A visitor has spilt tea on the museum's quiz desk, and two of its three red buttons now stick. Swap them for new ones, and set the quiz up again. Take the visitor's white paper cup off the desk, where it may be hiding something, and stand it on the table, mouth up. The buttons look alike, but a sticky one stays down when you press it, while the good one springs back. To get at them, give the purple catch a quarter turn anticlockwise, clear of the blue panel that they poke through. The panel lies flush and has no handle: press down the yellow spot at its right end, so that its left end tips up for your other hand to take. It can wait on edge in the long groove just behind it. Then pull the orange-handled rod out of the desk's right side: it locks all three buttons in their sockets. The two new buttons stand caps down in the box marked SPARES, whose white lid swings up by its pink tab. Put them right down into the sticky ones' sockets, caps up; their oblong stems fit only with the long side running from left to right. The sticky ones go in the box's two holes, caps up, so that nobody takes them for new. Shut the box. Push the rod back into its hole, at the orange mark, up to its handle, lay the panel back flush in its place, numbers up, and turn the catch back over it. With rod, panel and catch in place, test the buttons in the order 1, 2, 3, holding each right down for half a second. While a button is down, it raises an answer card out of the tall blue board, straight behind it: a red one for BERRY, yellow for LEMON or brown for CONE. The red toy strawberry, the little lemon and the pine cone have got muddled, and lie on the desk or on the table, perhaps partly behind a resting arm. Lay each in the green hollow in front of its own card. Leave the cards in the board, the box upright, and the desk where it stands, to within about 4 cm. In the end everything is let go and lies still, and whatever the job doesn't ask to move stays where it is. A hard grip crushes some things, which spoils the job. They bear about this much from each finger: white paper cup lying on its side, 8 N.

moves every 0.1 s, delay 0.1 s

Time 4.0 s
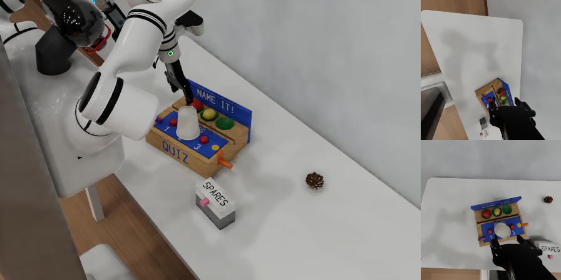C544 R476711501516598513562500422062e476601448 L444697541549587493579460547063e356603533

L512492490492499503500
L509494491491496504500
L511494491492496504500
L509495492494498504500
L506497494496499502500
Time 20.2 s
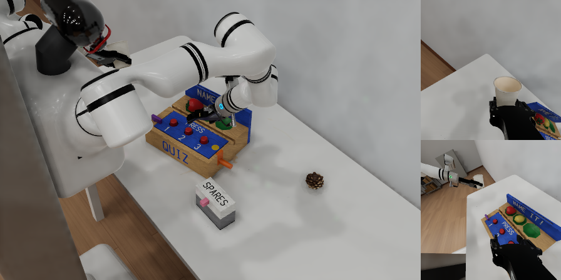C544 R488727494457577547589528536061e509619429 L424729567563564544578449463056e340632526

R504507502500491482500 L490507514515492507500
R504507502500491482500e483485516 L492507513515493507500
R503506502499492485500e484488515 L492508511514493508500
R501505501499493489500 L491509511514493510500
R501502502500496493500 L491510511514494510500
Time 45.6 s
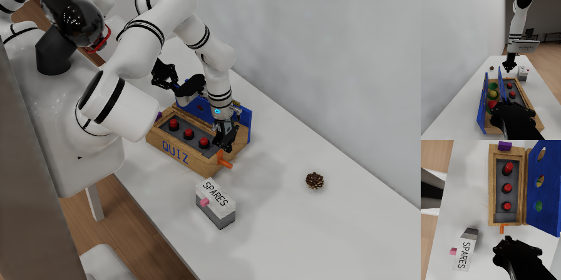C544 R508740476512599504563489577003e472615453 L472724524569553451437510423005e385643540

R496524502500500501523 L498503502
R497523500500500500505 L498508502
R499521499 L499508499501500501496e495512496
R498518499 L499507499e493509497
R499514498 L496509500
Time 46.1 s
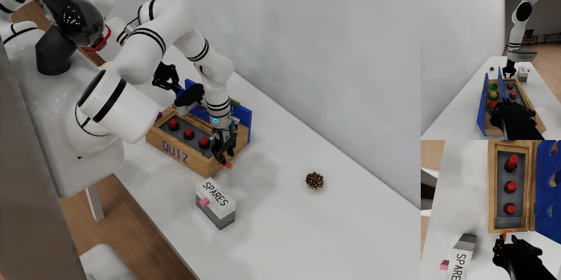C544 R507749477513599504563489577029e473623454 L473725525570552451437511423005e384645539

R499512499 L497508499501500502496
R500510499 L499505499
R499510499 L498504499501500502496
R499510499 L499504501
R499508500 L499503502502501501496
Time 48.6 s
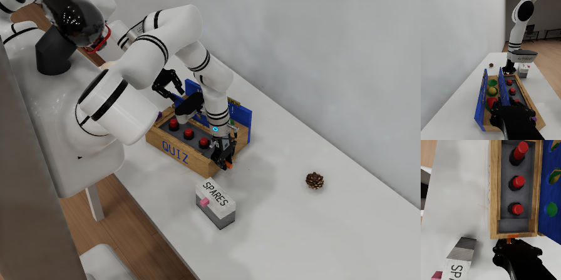C544 R507755477512599504563489577017e474628454 L472729524568556452437511423029e383647539

R500500500500500500494
R500500500500500500495
R500500500500500500495
R505500496500500500507 L492493505
R510500491 L484486511
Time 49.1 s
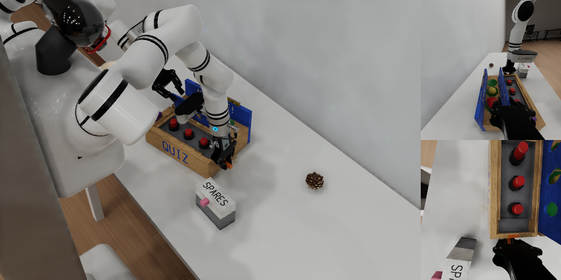C544 R507755477512599504563489577015e475628453 L471729524568556452437511423029e383647539

R520500483 L480484517
R527500478 L480485517
R531500475 L489488507496498502500
R530500475 L497492499492497503500
R520500483 L500496496493498502500
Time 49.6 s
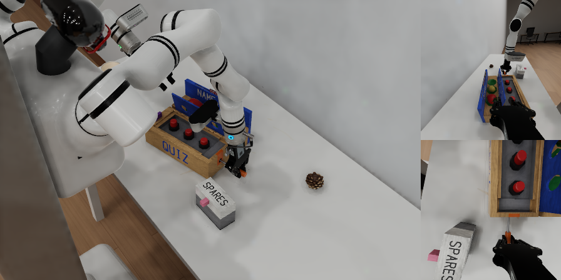C544 R518755468513599504562489578016e485627450 L465723529568555451438506422029e378643540

R520500482 L502496493491497503500
R524500479 L503494490487495505500
R521500482 L503494493490497503500
R520500483 L502494492490497503500
R525500480 L503494490486495504500
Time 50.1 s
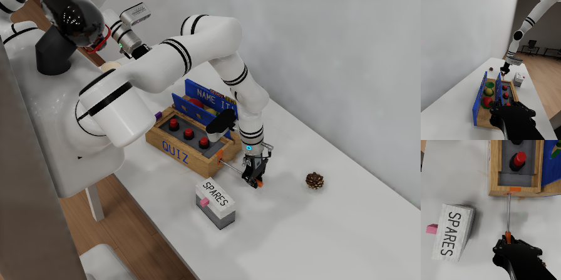C544 R528755460513599504563489577016e495626444 L465720526568550446443489418029e380644540

R521499482 L503495492490497503500
R520500482 L502496492490497503500
R523500479 L503493491486495504500
R520500482 L502496492489497503500
R520500482 L502496492490497503500
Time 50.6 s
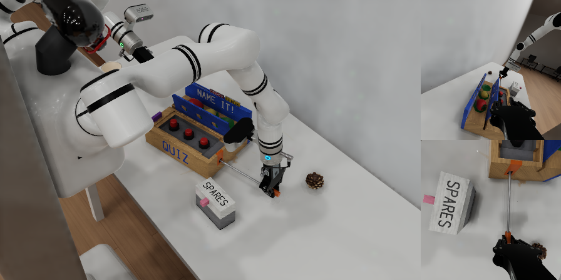C544 R539755451513599504563489577015e503627437 L467717522570542442451468419029e382647539

R524500480 L503494490486495505500
R520500482 L502495492490496503500
R518500483 L500496492489496503500
R520500481 L502494490485495505500
R515507485 L503493488483494505500
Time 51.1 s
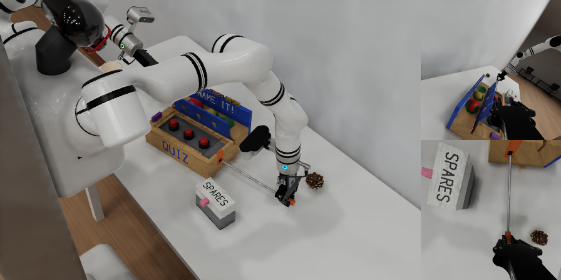C544 R549755443513599504563489577015e508630430 L468713518572534439460449424029e383649538

R504514494e499518498 L503493488483494505500e494510495
R497518499e496521502 L502493488483494506500
R495518501 L501494487483495506500
R496512500 L502493488483494505500
R496505499 L503492488483494505500
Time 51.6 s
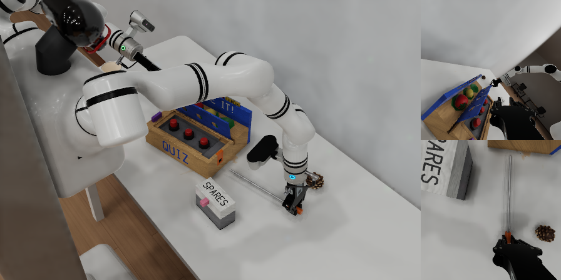C544 R552761441513599504563488577015e509637428 L470709512576522438473425440029e380653536

R497501499 L503493488482494505500
R498501500 L503493490482493506500
L502494489483494506500
L502493489483494506500
R498500499 L502493491483493506500
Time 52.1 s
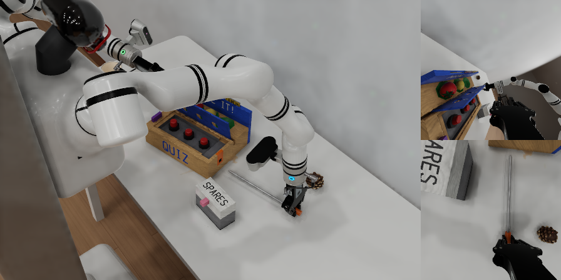C544 R552761441513599504563489577015e509638427 L472705506580510441486408465029e376656534

L501494491484494505500
L500497496490496504500
L501498496492497503500
L501497495492497503500
L500497495491496504500
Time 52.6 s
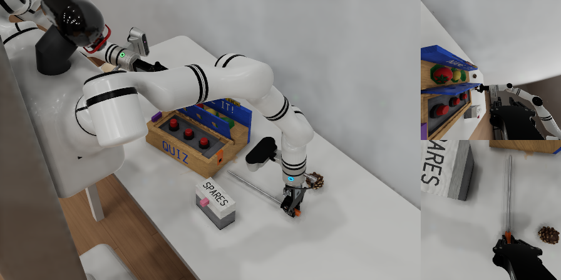C544 R551762440512599504563489577015e509638428 L474701503584503447494401485029e372657533

L500498496492497503500
L500499497493497503500
L501498496492497503500
L500498495493498502500
L499500499497499502500
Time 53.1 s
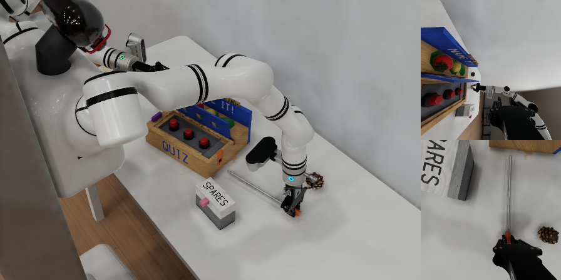C544 R552761440513599504563489577015e509637428 L474700500587500451499400498029e369657532

hold
hold
L499502501
hold
hold
R500500500500500500514
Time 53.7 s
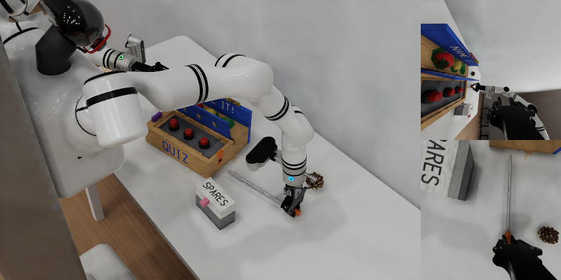C544 R552761440513599504563489577015e509637428 L474699500587500451500400500029e369657532

R500500500500500500510
R500501500500500500507
hold
hold
hold
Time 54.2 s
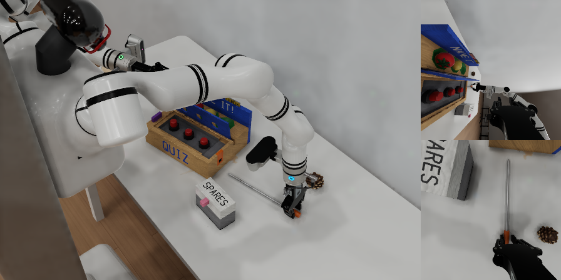C544 R552761441513599504563489577026e510636427 L474700500587500451500400500029e369657532

R499488500505500500500
R499475501510499500500
R497462497514501499500
R492459494516502498500
R481467487514504499500
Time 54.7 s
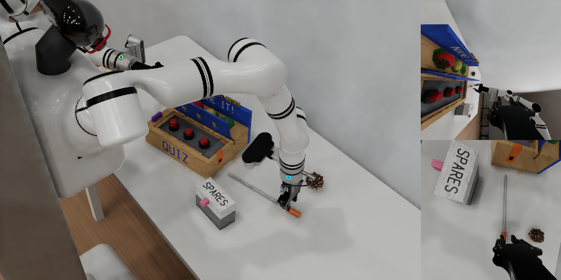C544 R547752442511597520560478577026e515625417 L474700500587500451500400500029e369657532

R479477482511504498500
R476483481509503499500
R475486480508503499500
R473488480508502499500
R470490479508502500500
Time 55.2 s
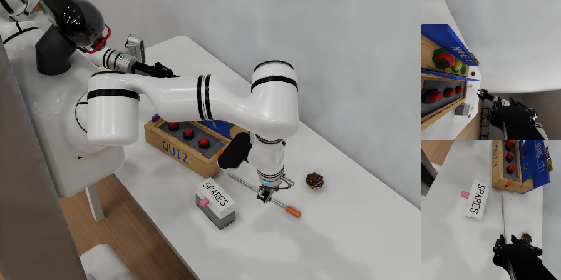C544 R533741440513591540560461570026e519618384 L474700500587500451500400500029e369657532

R469493478508502500500
R467496479509502500500
R466498478509502501500
R464501478508502501500
R461502481509501501500
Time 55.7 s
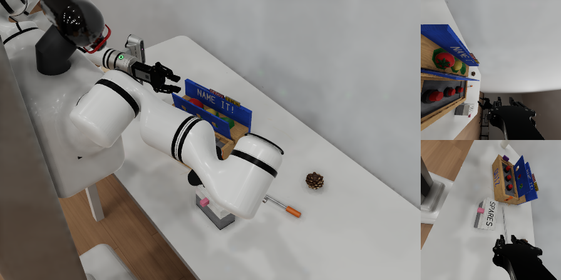C544 R518736435514582556559448562026e508627354 L474700500587500451500400500029e369657532

R459503484510501502500
R460505484509501502500
R463506487508501502500
R470506490507502502500
R476504492506502502500
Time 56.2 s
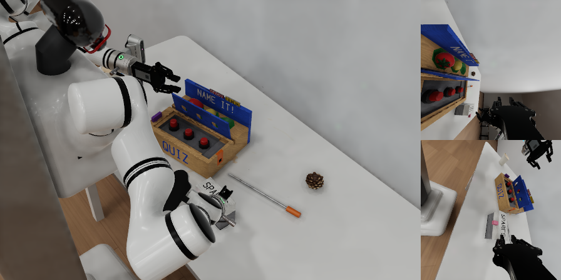C544 R501736429514571569558438553026e484638335 L474700500587500451500400500029e369657532

R483503494505501502500
R487502496504501501500
R490502497503501500500
R489502497503500500500e486504498
R492502497
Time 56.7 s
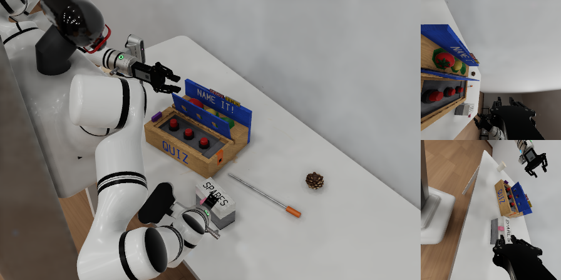C544 R493737427513566574558434548026e469643332 L474700500587500451500400500029e369657532

R493501498502502502500
R493501498502501501500
R493501498503500500500
R495501498
R497501499
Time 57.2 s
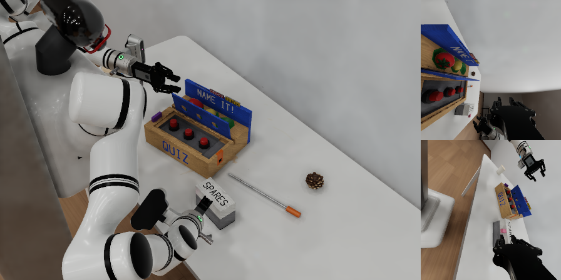C544 R490737426513563576559433545026e464644331 L474700500587500451500400500029e369657532

hold
hold
hold
R500503502503500496500
R501505505506500493500
R499507507508501491500
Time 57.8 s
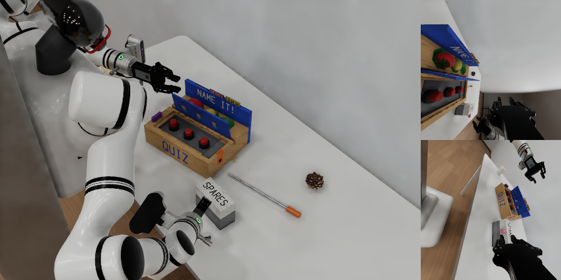C544 R490738426515560578555429544026e460647332 L474700500587500451500400500029e369657532

R499507510510501489500
R498508511510501490500
R499508511510501491500
R501506513507501495500
R502506513503501499500
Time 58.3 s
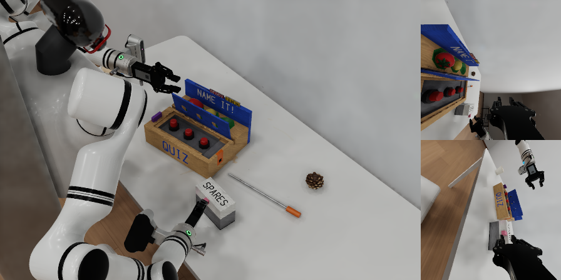C544 R490742430525545586541415533026e446660339 L474700500587500451500400500029e369657532

R503503513502500498500
R502503507
R501502506
R502502507
R502503508
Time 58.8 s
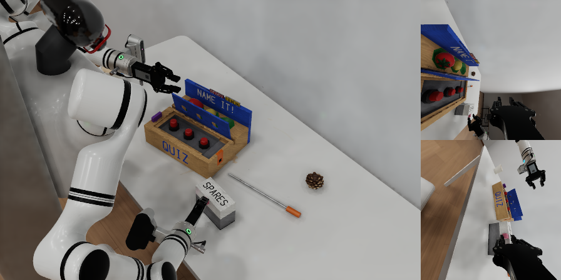C544 R491744434526542587539413531026e445665343 L474700500587500451500400500029e369657532

R502503508
R502503507
R501502504
hold
hold
